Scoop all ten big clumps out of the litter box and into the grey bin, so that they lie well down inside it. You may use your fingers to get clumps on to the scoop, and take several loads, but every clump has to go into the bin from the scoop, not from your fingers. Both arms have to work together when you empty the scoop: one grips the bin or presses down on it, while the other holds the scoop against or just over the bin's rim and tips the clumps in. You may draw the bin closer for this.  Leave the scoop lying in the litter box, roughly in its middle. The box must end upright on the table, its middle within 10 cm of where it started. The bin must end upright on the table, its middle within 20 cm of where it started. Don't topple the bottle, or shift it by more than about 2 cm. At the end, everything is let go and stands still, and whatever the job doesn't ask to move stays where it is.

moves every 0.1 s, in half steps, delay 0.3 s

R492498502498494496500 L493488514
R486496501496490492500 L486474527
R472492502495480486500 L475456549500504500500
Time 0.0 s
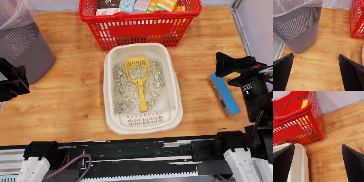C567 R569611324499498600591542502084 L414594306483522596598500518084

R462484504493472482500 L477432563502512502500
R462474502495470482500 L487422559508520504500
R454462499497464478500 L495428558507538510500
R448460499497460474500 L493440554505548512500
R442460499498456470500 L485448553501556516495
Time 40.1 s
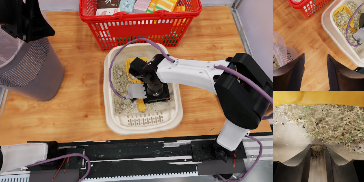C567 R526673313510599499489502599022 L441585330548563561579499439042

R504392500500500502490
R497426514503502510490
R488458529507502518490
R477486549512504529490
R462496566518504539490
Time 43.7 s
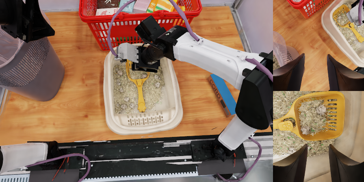C567 R509654338466592520501479598035 L441585330548563561579499439042

R543522448472486460500
R534528458476488467500
R526534467483490475500
R517534481489492483500
R509536490495492490500
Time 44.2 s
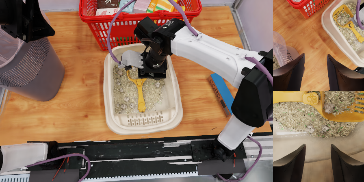C567 R516653330483598505495494600042 L441585330548563561579499439042

R507540490494492492500
R507540490494492492500
R507544490494494492500
R504548492494494494500
R502552494496494494500
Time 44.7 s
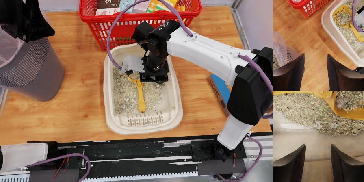C567 R519655327490599500493499600042 L441585330548563561579499439042

R500548496496494494500
R498540498498494496500
R498534498498494496500
R500532496498494496500
R500530496498494496500
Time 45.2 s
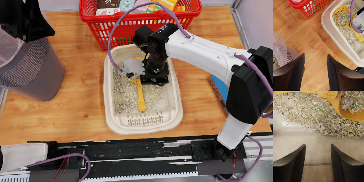C567 R520658326491600499493501600042 L441585330548563561579499439042

R502530494498494496500
R502530494498494496500
R502530494496494496500
R500528496498494496500
R500528496498494496500
R500528496498494496500
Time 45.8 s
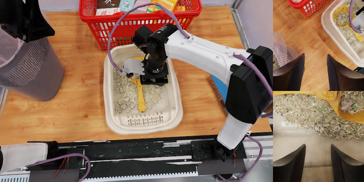C567 R520659327491600499493501600042 L441585330548563561579499439042

R500528496498494496500
R500528496498494496500
R500526496498494496500
R500518498
R500508500
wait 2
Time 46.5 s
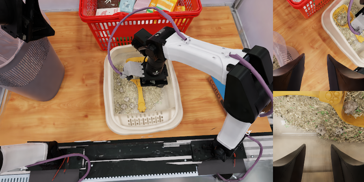C567 R520662326493600498491502600042 L441585330548563561579499439042

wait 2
R502512498
R502524498
R500546500
R498558504
R496550506
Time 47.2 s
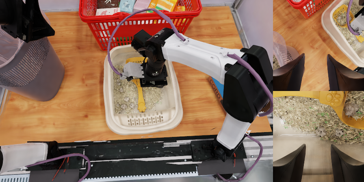C567 R520664326493600498490502600042 L441585330548563561579499439042

R494546508
R491538510
R494536508
R496534506
R496528504
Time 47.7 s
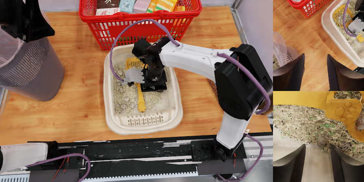C567 R520673325494600497490502599042 L441585330548563561579499439042

R496524504
R496524504
R496524504
R496510504
R496496504
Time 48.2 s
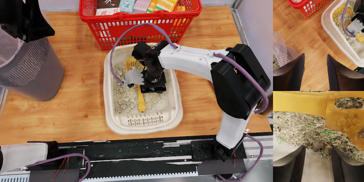C567 R520675325495600498490501599042 L441585330548563561579499439042

R496498504498502504460
R496498504498502504460
R496498504498502504472
R494498504498502504481
R494498504498502504481
R494498504498502504481
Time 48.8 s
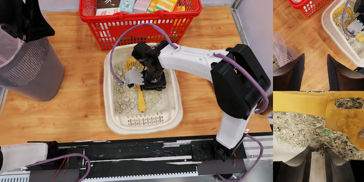C567 R520675325495600498489501599020 L441585330548563561579499439042

R496498504
R496498504
R494498504
R492498502
R492498502
R494498502
R494498504
R494498502
R492498502
R494498502
R494498502
R494498502
R492498502
R494498502
R492498502
R494498502
R492498502
R492498502
R494498502
R492498502
R492498502
R492498502
R492498502
R494498502
R494498502
R494482502
R494466502
R496430504
R500398504
R500386506504502504490
R500384506506502508490
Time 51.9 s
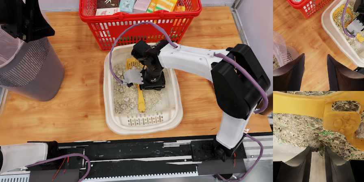C567 R519673326493600498489502599020 L441585330548563561579499439042

R493410516513504519490
R482434531518506529490
R472460545524508537490
R459472560530510544490
R444482563533510548490
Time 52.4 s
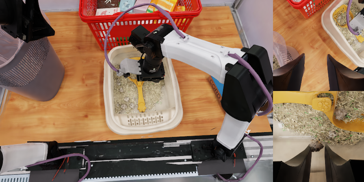C567 R516659328487599500490498599020 L441585330548563561579499439042

R430482566535508550490
R420478570537510552490
R414474571539512554490
R428492562533512548490
R441510551530510542490
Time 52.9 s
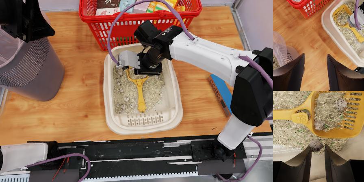C567 R508659336467593513494484599020 L441585330548563561579499439042

R458516538522508531490
R468518530517506523490
R477506525513506517490
R483500519509504513490
R489496511506504508514
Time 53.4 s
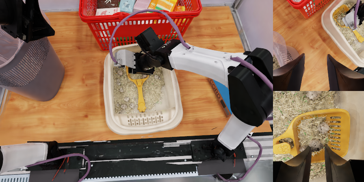C567 R500664343451583526502471596020 L441585330548563561579499439042

R491494510504504508514
R496496508504504506513
R496496506504504506500
R498496506504504506500
R498498506502504504500
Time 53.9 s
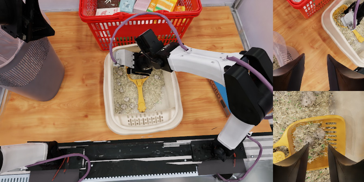C567 R498665344448580529503468595032 L441585330548563561579499439042

R498498504502504504500
R498478504502504504500
R498458504502504504500
R506436502498504498500
R512412501496504494500
R528418496491502483500
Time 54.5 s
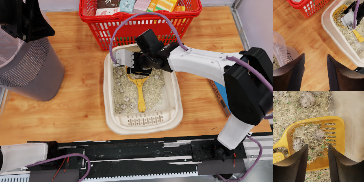C567 R497665344447580529503468595033 L441585330548563561579499439042

R549442485485500473500
R570470472478498463506
R582490470474496455506
R588502471473496450507
R590510469471496446500
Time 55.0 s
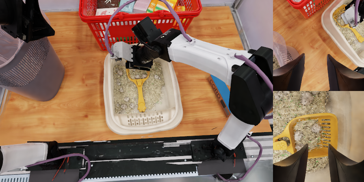C567 R499656344453585523500474597033 L441585330548563561579499439042

R590510467473496446500
R586504469475496451500
R571498478482496461500
R559504485488498471500
R544510492493498480500
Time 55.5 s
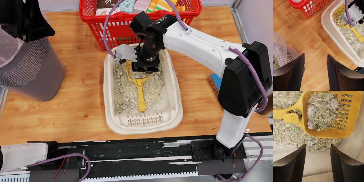C567 R509657339476597506492492599041 L441585330548563561579499439042

R536512496497500484500
R530514500499500486500
R528514500499500488500
R526516499499502490500
R526520497499502490500
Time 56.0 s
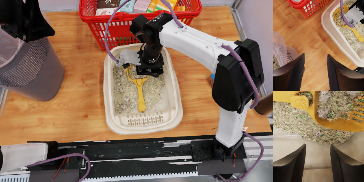C567 R515659336488599498489501599041 L441585330548563561579499439042

R526524497499502490500
R524524499500502492500
R520518503502502492500
R518510505502502494500
R518506507504502494500
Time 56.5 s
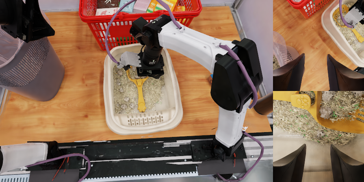C567 R516661335490599496489503599041 L441585330548563561579499439042

R518506507502502494500
R518506507502502494500
R518504505502502494500
R518504505502502494500
R518504505502502494500
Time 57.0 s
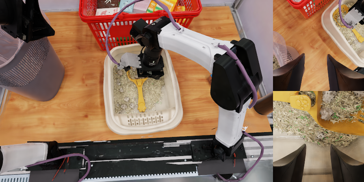C567 R517662335490599496489503599041 L441585330548563561579499439042

R518504505502502494500
R518504505502502494500
R516504503502502494500
R512502503
R506500500
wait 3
R502510500
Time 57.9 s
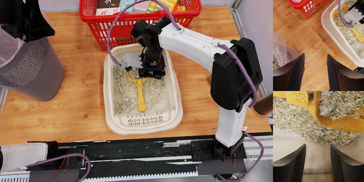C567 R518663336493600497490502599041 L441585330548563561579499439042

R502522500
R502544502
R500556506
R498548508
R495546510
R493538510
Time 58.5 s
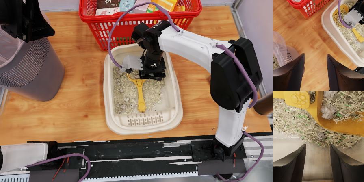C567 R519667335493600497490503599041 L441585330548563561579499439042

R494534508
R496532508
R496528506
R496526506
R496526506
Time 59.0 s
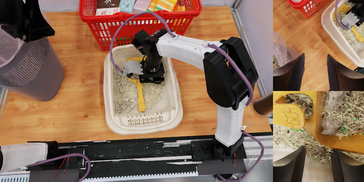C567 R519674335494600497490503599041 L441585330548563561579499439042

R496526506
R496512506
R496500506
R496500506502500502460
R496500506502500502460
R498500504500500502474
R498500502500500500483
R498500502500500500483
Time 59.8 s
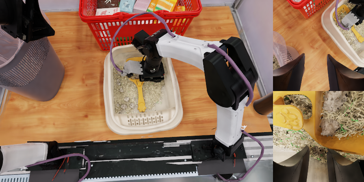C567 R519674336493600497490502599023 L441585330548563561579499439042

R498500502500500500483
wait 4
R498484502
R498470502
R498440502
R498412504
R500412500
R500402496502500502490
R502394492502498504490
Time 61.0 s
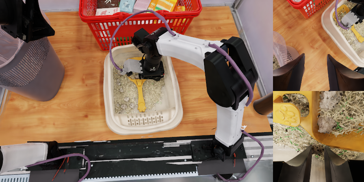C567 R518672337493600498490502599018 L441585330548563561579499439042

R502406492502498506490
R492418496507498518490
R484434495510498529490
R470450498514498541490
R460464500517496549490
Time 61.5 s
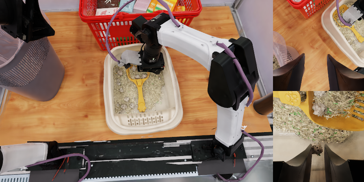C567 R517659338492600499489501599018 L441585330548563561579499439042

R435480510519494551490
R413488523519494553490
R408512527518494545490
R417536521514496537490
R441544513511498527490
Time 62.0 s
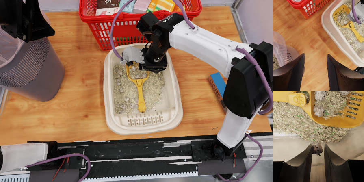C567 R513656338473596505489492599018 L441585330548563561579499439042

R454544505507498518490
R462524502503498514490
R466508500503498514490
R470496496501498512514
R474494493501498512514
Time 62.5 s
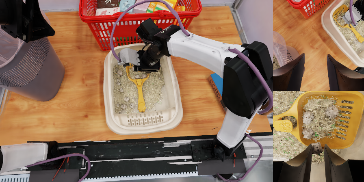C567 R507664341463592510490486598018 L441585330548563561579499439042

R478494491499498510513
R479494489497498510500
R481494489498498508500
R481494489498498508500
R481494489498498508500
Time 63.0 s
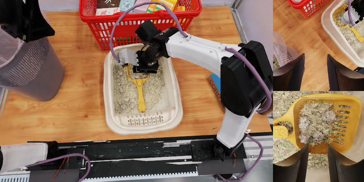C567 R506665343461592511490484598031 L441585330548563561579499439042

R481474489498498508500
R481454489498498508500
R481424489498500508500
R478394491499500510500
R481378489499502512500
R485402483499500510500
R496400470497506514500
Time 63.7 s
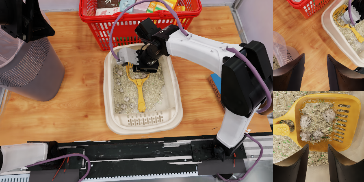C567 R506662343462592510490485598031 L441585330548563561579499439042

R504396462495514518500
R504388460495516522500
R506374462494524528500
R508372456494528532500
R512386459492530532500
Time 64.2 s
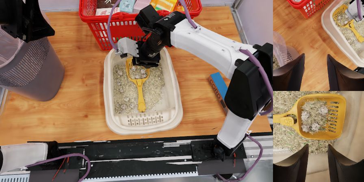C567 R506650341461591510494486599031 L441585330548563561579499439042

R518388457490532532500 L510506499500504500500
R520390455490534532500 L520510497498508502500
R518400457488532529500 L526512497498512502500
R518394457490534532500 L544520494498520504500
R520390455492534534500 L556532495496528506500
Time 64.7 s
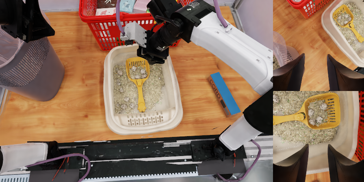C567 R510632335451586516513489599031 L442585330548564560579499438042

R518398459492532532500 L558536497494530508500
R526402463498534532500 L564540500493534510500
R534408468502538530500 L570542500493536510500
R531426474503532526500 L560536497495532510500
R539442476505534522500 L562542495495530510500
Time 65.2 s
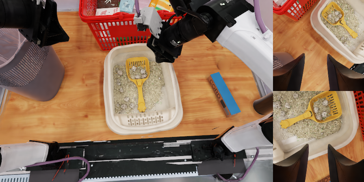C567 R515619330445581522532496595031 L451588328555566551569498428042

R545458482505536516500 L562548495497530510500
R543472488505536514500 L562550495495528510500
R544464494511538515500 L564558500497526512500
R544462496513538515500 L562562503497522514500
R546456501517538517500 L566568502499522514500
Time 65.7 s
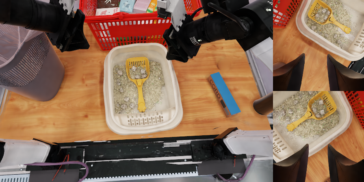C567 R523608326442574535550498586031 L464595326561570536553498415042

R548454503517540517500 L568570502499522514500
R548456503517540517500 L568570504499520514500
R546458503517540517500 L566568506499520512500
R554456503519544517500 L558560507499518512500
R556454503519546517500 L546552507499514510500
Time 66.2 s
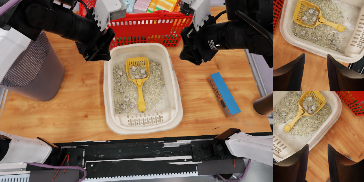C567 R534603323449569552569497572031 L479608324561576522537497407042

R548456505517540515500 L530538506502510508500
R542460506517536515500 L516522505504506504500
R536466508515532515500 L506514502
R534470508513530513500 L502510502
R528470508513526513500 L500510500
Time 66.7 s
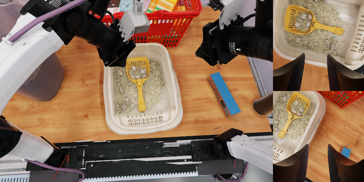C567 R543598322458562566583496556031 L488615324559579516530497405042

R522470507513522511500 L500508500
R516474507513516511500 L500508498
R516474507513514511500 L498508498
R516474507513514511500 L500508498
R516474507513516511500 L500508498
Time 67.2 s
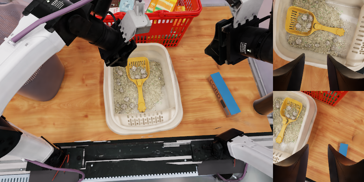C567 R548595321466559573590498544031 L488616325559579517530498404042

R514474507514516509500 L500510498
R510476509512512509500 L500508498
R506480508512510507500 L500508498
R501480510510506507500 L498510498
R502482508510506507500 L498510498
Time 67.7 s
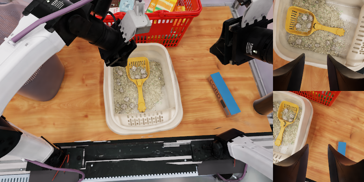C567 R551594321470557577593498538031 L488616325559579517530498404042

R500480508510504507500 L498510498
R500480508512504509500 L498508498
R500480508510504507500 L498508498
R500480508510504507500 L500506498
R498480508510504507500 L500506498
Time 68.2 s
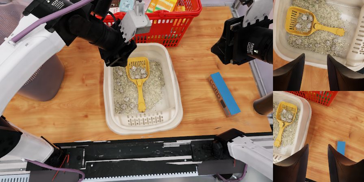C567 R552594321471557577593498537031 L488616325559579517529498404042

R498480508512504509500 L500506498
R498480506512504507500 L500506498
R498480508510502507500 L500506498
R498480508510502507500 L500506498
R498480508510502507500 L500506498
R498480506512502507500
R498480506512502507500
R498480506510502507500
R496480508510502507500
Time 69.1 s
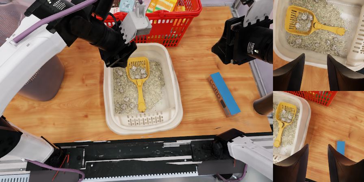C567 R552594321471557577593498536031 L488617325558580516529499404042

R496480508510502507500
R496480506512502507500
R498480506512502507500
R498480506512502507500
R496480508510502507500
R496480508510502507500
R496482508510502507500
R498480506512502507500 L496514502500502508500
R498480506512502509500 L494528506497502514500
R496480508510502507500 L489556513496506528500
R496482508510502507500 L483582517496508540500
R496480508510502507500 L481572513496506538500
R496480506512502507500 L475570515498506540500
R496480506512502507500 L471568514498508542500
R496480506510502507500 L473558515498506536500
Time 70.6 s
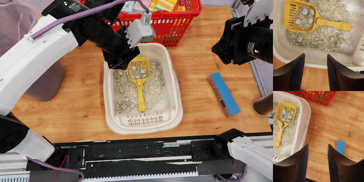C567 R552594321472557577593498536031 L488628327546588513525501403042

R496480508510502507500 L473568515496508540500
R496480508510502507500 L473566519498508542500
R496480506512502507500 L475552515500506538500
R496480506512502509500 L475558517500508540500
R496480506512502507500 L473556517500508540500
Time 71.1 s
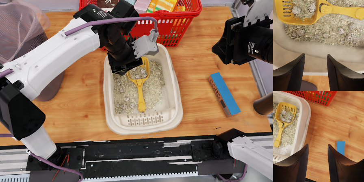C567 R552594321472557577593498536031 L485640330529595510520504402042

R496482508510502507500 L475550517500506536500
R496480508510502507500 L477546513498504530500
R496480508510502507500 L479534509499502522500
R496480508510502507500 L484524507499502516500
R496480506512502509500 L488522505499502512500
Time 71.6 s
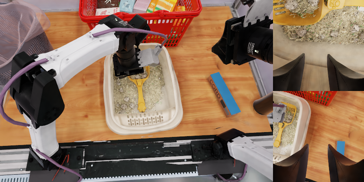C567 R552594321472557577593498536031 L482654333508599508514507401042

R496478506512502509500 L490522503499502512500
R496480506512502507500 L490522499499502510500
R496480508510502507500 L490522497497500510500
R496480508510502507500 L488524495496500508500
R496480508510502507500 L488526495496500506500
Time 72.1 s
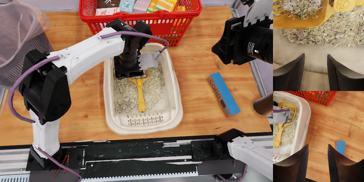C567 R552594321472557577593498536031 L481659334501600509511509401042

R496480506512502507500 L488526493496500506500
R496478506512502509500 L488520493496500506500
R496482508510502507500 L490510495498498506500
R496484506508502506500 L492508498498498506500
R496486506508502506500 L490508495496498506500
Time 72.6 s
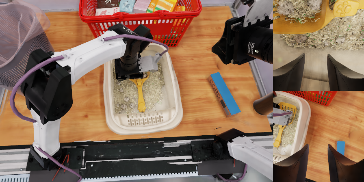C567 R552594321471556578593498536031 L481662334500600509511509401042

R496486506508502506500 L488508493496498506500
R496486506508502504500 L488506493496498506500
R496486506508500504500 L488506493496498506500
R496486506508500504500 L488506491496498506500
R498486508508502504500 L488506491496498506500
